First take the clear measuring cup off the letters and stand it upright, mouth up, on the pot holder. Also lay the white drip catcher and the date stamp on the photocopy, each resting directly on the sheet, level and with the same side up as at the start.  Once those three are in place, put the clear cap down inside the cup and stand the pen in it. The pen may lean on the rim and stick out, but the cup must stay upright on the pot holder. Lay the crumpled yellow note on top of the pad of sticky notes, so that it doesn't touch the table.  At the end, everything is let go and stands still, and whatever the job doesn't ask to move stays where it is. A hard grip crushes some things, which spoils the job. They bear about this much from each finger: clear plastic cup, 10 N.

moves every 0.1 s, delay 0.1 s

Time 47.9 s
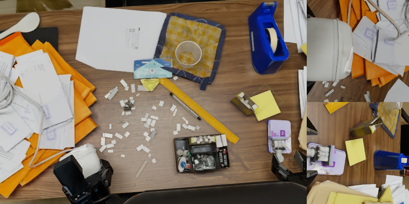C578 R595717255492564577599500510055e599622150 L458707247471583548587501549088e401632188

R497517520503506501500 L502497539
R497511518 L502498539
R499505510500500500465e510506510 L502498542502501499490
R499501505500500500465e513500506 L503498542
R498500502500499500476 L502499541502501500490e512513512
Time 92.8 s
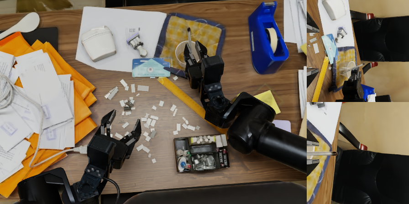C578 R531707333478530593597500523022e602647236 L486691278534540585593500463059e397629203

R506472472
R507468467
R507465466500499500540
R507464467500499500540
R506464468500499500540
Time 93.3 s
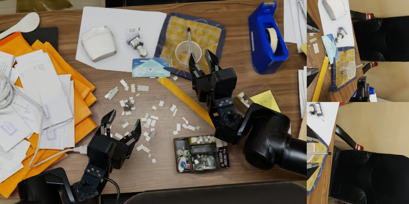C578 R534692319478530593597500523043e615641231 L486691278534540585593500463059e397629203

R506464470499500500540e524484484
R504479482499500500540e513491488
R502493494500500500529
R501501499500500500514
hold
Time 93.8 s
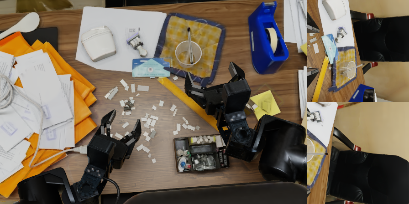C578 R536681310477530592597500524104e623636227 L486691278534540585593500463059e397629203

hold
hold
hold
hold
hold
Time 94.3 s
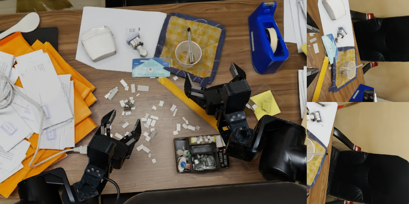C578 R536681310477530592597500524106e623636227 L486691278534540585593500463059e397629203

hold
hold
hold
hold
hold
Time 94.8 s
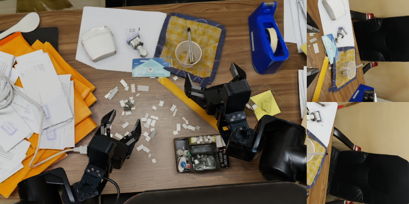C578 R536681310477530593597500524106e623636227 L486691278534540585593500463059e397629203

hold
hold
hold
hold
hold
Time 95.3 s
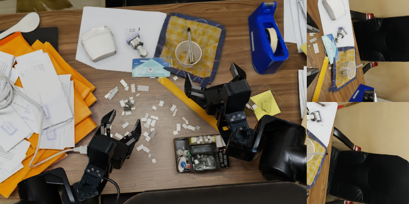C578 R536681310477530593597500524106e623636227 L486691278534540585593500463059e397629203

done
